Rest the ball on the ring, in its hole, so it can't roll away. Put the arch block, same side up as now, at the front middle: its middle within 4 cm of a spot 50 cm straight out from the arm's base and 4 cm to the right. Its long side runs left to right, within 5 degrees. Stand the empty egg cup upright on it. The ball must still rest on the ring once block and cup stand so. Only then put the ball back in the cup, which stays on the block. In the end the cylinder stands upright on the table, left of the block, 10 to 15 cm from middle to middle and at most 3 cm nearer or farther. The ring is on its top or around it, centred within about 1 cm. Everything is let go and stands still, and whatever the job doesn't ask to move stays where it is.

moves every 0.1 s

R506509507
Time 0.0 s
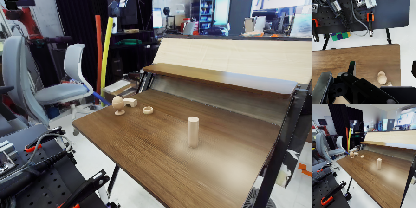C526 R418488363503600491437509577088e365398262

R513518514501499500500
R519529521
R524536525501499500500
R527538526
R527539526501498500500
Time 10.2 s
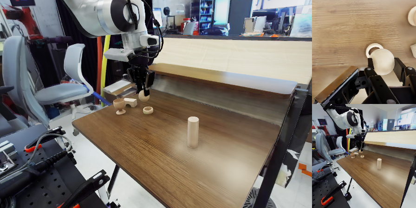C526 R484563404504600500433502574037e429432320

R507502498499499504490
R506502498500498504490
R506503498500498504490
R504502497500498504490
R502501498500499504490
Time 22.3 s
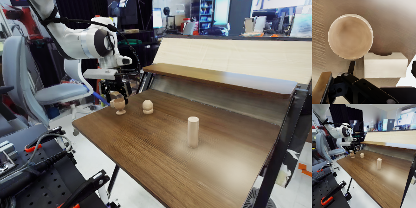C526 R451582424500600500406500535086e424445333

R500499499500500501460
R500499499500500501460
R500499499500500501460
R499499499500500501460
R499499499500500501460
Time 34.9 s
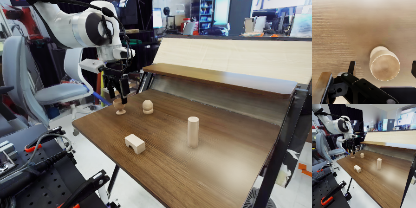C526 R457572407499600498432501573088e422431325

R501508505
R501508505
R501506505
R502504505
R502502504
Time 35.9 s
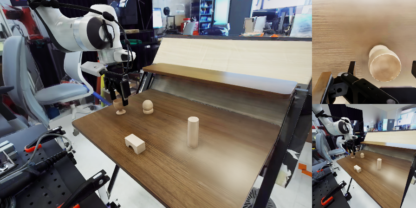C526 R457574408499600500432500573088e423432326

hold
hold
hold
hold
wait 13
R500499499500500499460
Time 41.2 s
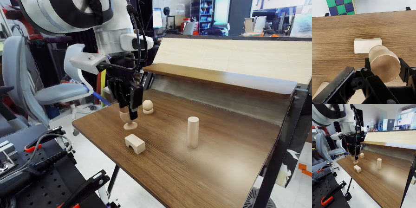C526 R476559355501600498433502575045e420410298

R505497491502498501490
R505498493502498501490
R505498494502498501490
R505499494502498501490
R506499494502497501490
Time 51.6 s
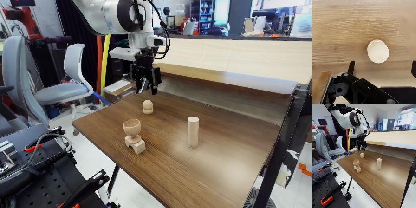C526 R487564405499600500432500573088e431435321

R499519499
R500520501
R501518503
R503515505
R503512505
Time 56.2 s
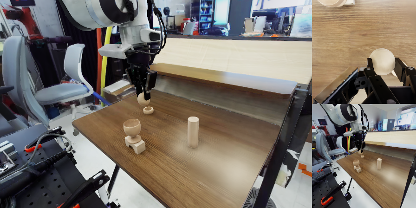C526 R485557382502600498434503575038e426420309

R486472458502497502490
R487473459502497502490
R487473459502498502490
R487474458503498502490
R487475460503498502490
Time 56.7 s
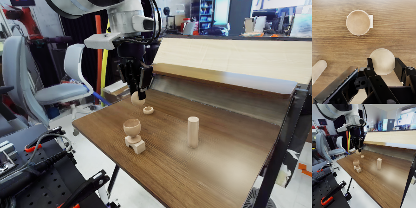C526 R483550366502600498434503575038e419411300

R488479463503497502490
R489483469502497502490
R491487476502497501490
R492489482503497501490
R494491487503497501490
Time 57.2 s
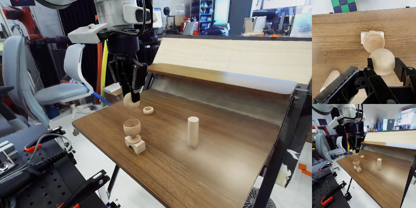C526 R480546354501600497433503575038e413405293

R496492492503497502490
R498496495503498502490
R499499498503498501490
R500502498503498501490
R500503498502497501490
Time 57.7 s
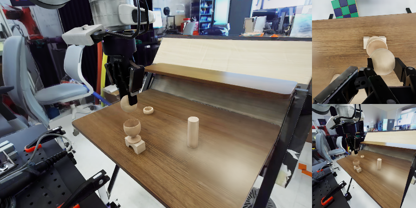C526 R478546351501600498434502575038e411404292

R500503497502497501490
R502501499502497501490
R503500501502497501490
R504498502502497501490
R504498503502497501490
R504498503502498501490
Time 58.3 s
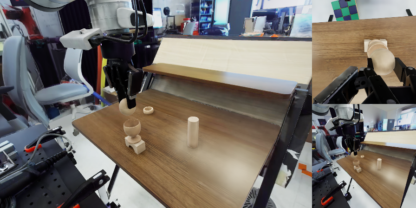C526 R478547349501600498433502574038e412404292

R504498503502498501490
R504498504502498501490
R503498504
R502498504
R501499504
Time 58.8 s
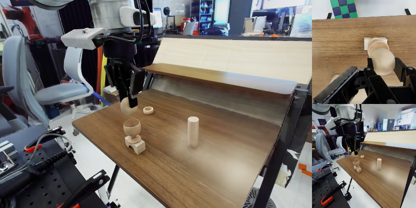C526 R479547350500600500432500573038e412404291

R500500503
hold
hold
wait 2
R499513499
R499522499
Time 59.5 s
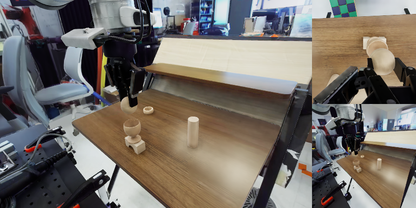C526 R478547350500600500432500573038e412405292

R500524499
R502526500
R504524500
R505521500
R506517500
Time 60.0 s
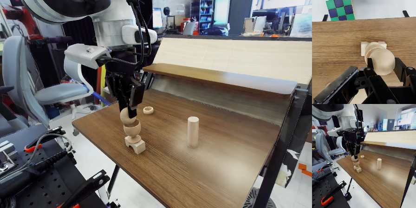C526 R477555350498600501432498573038e417408294

R506514500
R505513500
R505513500
R505510500
R505510500
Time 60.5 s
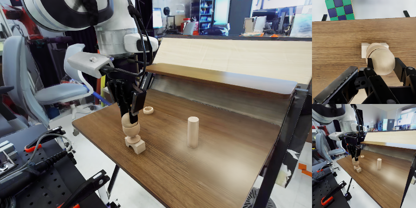C526 R477559350498600501432498573038e420409295

R504509501
R504508501
R504506501
R504504501499501497490
R504503500499501497490
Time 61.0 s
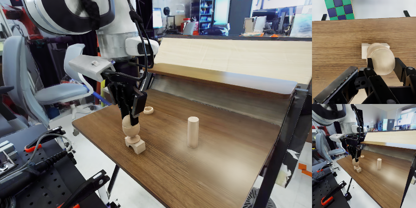C526 R478560350498600501431498573038e421410296

R503503500499501497490
R502503500
R501502501
hold
hold
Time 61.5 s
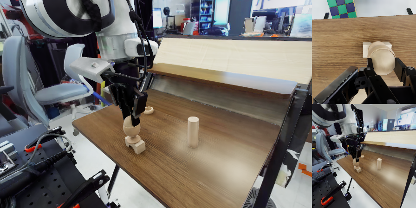C526 R478561350500600500432500573038e421411297

hold
hold
hold
hold
R500499500500500500540
R500499500500500500540
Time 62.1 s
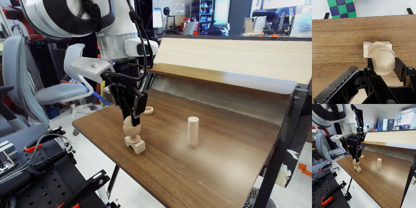C526 R479561350500600500432500573042e421411297

R500499500500500500540
R499499499500500500540
R499500499500500500532
R499500499500500500524
R499500499500500500515
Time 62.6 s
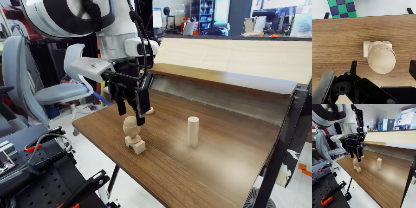C526 R479561350500600500432500573085e421410297

R499500499500500500505
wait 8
R500499500
R502486500
R503474500
R518466500
R531462498
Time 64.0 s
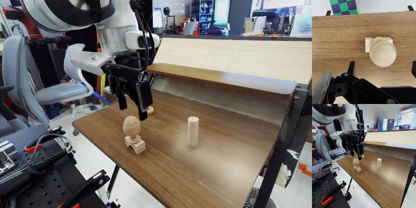C526 R482556350502600500433501574088e419409295

R541471499
R546483500500498503500
R546495502500498504500
R547505504500498504500
R549512506500498505500
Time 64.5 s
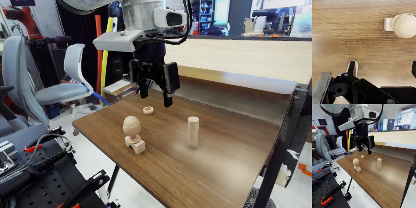C526 R498549349504600499433503574088e422410294

R549516506501498505500
R536514507501498505500
R533514507501498504500
R529512507501498504500
R527510507501497504500
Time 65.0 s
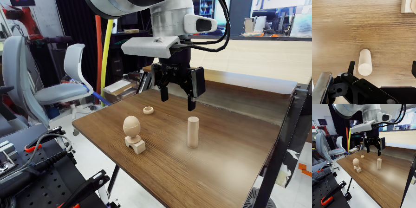C526 R512553349504600499434503575088e431417296

R525509506501497504500
R522508505501498504500
R518508505501498504500
R514508505501498504500
R512508505501498504500
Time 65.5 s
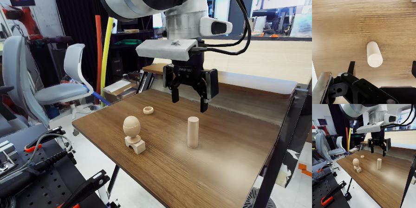C526 R518554349503600499433503575088e435421297

R511508505501498504500
R511507505501497504500
R510507504501497504500
R507506504501498504500
R505505504501498504500
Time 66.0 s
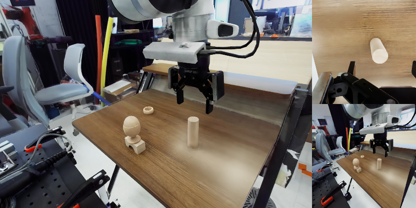C526 R522556350503600499433503574088e437423297

R502504504501498504500
R501503504501498504500
R501503503501498504500
R500503503501498504500
R501503504501498503500
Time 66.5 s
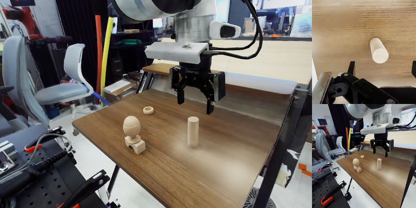C526 R522556350501600499433501574088e438424298

R501502503
R500501502
hold
hold
hold
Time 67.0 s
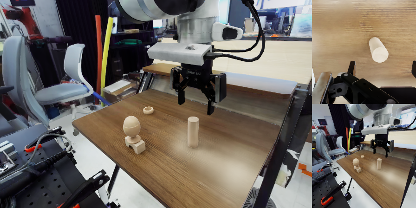C526 R522557351500600500432500573088e439426298

hold
R497508497
R496515495
R496517494
R497519495
R499518497
R500517498
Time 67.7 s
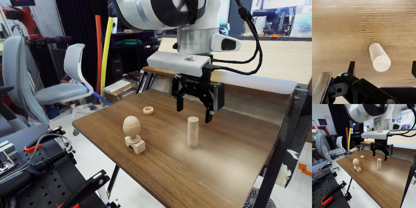C526 R521562349498600499432499573088e440428298

R501514499
R502512499
R503511499
R503510499
R504509499
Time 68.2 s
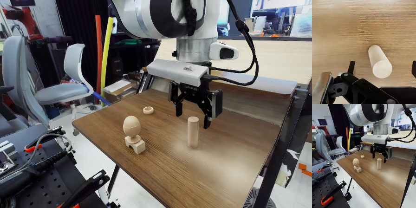C526 R520566349497600500432499573088e442429299

R504509498
R504507498
R505505498
R505503499
R505502499500500497500
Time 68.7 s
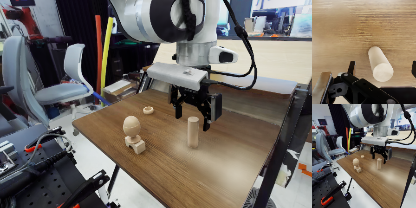C526 R520568349497600500432498573088e442430299

R505501499500500497500
R505501499500500497500
R504502498
R502502498
R500501499
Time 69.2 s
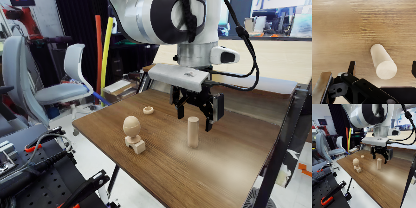C526 R522568349499600501432499574088e442431299

hold
hold
R498499499
R498499499
R499499499
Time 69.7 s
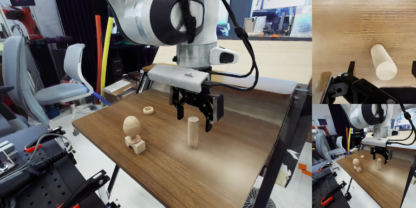C526 R522569349500600500432500573088e442431299

R499499499
R499498499
R499498499
R499498500
R499498500
R499498500
R499498500
R499498499
hold
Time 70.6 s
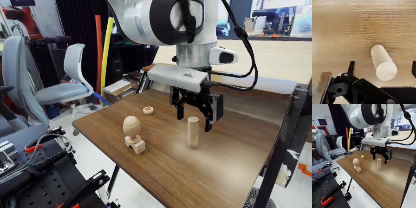C526 R521568349500600500432500573088e442431299

hold
hold
hold
hold
hold
R501500500500500500460
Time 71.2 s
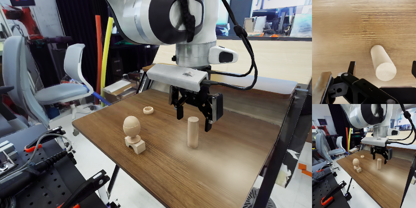C526 R521568349500600500432500573086e442430299

R501500500500500500460
R501500500500500500460
R501500501500500500460
R500500501500500500460
R500500501500500500460
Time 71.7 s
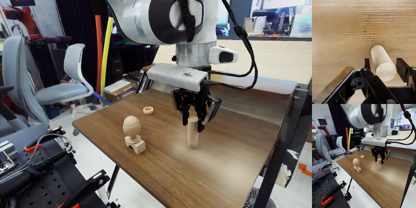C526 R521568349500600500432500573041e442430299

R500500501500500500460
R501500501500500500464
R500500501500500500471
R500500501500500500471
R500500501500500500471
R500500501
R500500501
R501500500
R501500500
R499490502
R497480505
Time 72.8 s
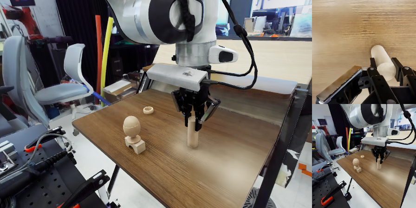C526 R521567349500600500432500573030e441430299

R487476514
R474476522
R465479525
R457485525
R454489522
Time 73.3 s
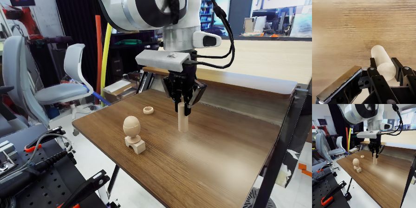C526 R514560359502600501432501573030e436425301

R453491520
R464493512
R464494511
R462495510
R457496513
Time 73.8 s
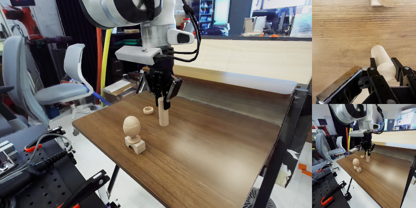C526 R500559366500600499432500573030e430421304

R465496510
R462496510
R460496509
R456497509
R464497506
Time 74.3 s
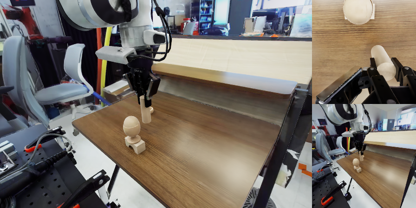C526 R485558372500600499432500573030e425417305

R462497505
R460498503
R455499503
R463499502
R462501500
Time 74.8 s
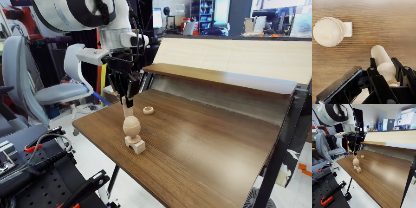C526 R471559374500600499432500573030e419414306

R464502498
R465504496
R472503496
R479505496
R485507497
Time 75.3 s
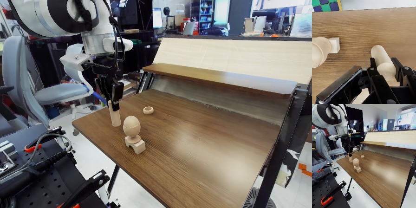C526 R460562374500600499432501573030e416412307

R488508497
R491508497
R495509498
R498510499
R500512500
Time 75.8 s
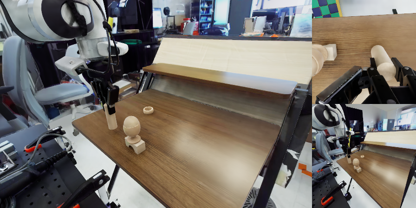C526 R457564373500600499432501573030e416412307

R501511501
R501512502
R501513502
R502511502
R502509502
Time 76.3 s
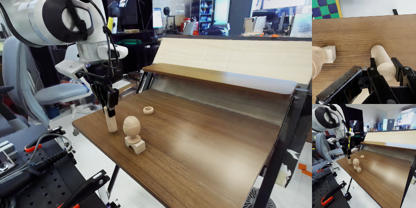C526 R457566372500600499432501573030e417413308

R502507502
R503506503
R502506503
R502505503
R502504503
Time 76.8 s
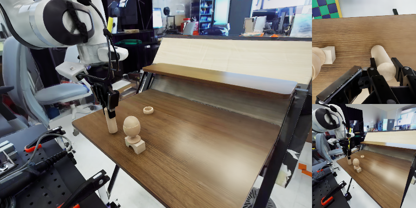C526 R457567372500600500432500573030e417414309

R502502502
R502501502
hold
hold
hold
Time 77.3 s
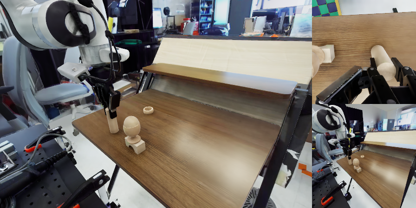C526 R457568373500600500432500573030e418415309

hold
hold
R499499499500500500540
R500499499500500500540
R500499499500500500540
R500499499500500500540
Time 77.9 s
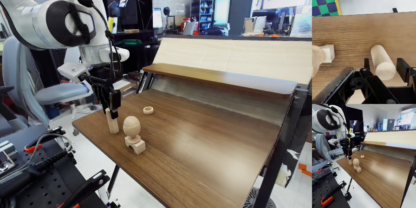C526 R457568373500600500432500573052e417414309

R500486499500500500540
R500474499500500500531
R504458503500500500522
R506445506500500501513
R513454516
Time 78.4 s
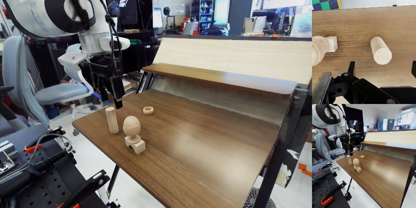C526 R460559376502600500433501574088e415412307

R520468523
R519485522499498503500
R520503524499498504500
R522516528499498504500
R525524532500498504500
